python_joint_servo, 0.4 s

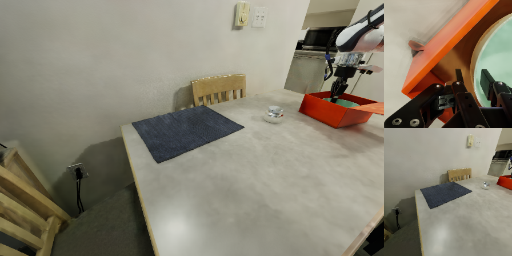R joints -31 47 -4 -82 7 123 -74, 573 -384 69, -8 11 -99, -55 83 14, 27. Camera 263 633 363, 75 -41 -52, -49 -87 -1
arm.servo_j([-0.548, 0.827, -0.070, -1.440, 0.130, 2.143, -1.296])
arm.gripper.move(0.027)

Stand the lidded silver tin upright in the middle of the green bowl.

arm.servo_j([-0.537, 0.692, -0.077, -1.523, 0.120, 2.093, -1.282])
arm.gripper.move(0.030)
